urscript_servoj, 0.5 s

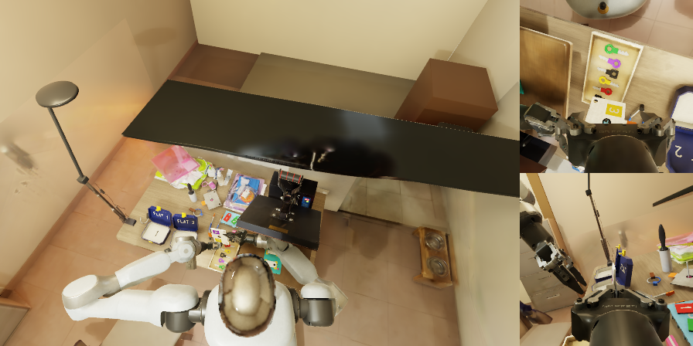R joints -58 67 -11 95 30 -14 -36, 393 145 150, 24 96 -16, 92 -28 -28, 3. L joints 31 -4 38 -135 59 -20 41, 339 200 142, 37 -30 -88, 8 95 -29, 99. Camera -101 -20 1455, 56 -2 -83, -2 -100 1
servoj([-1.0066, 1.1652, -0.2002, 1.6570, 0.5255, -0.2409, -0.6230]) # right
rq_move(247) # right
servoj([0.5329, -0.0701, 0.6690, -2.3608, 1.0307, -0.3526, 0.7205]) # left
rq_move(6) # left

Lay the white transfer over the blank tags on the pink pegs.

servoj([-1.0354, 1.0491, -0.2197, 1.7550, 0.3120, 0.0214, -0.6040]) # right
rq_move(255) # right
servoj([0.4647, -0.0433, 0.6019, -2.2872, 0.5581, -0.4020, 0.8269]) # left
rq_move(108) # left
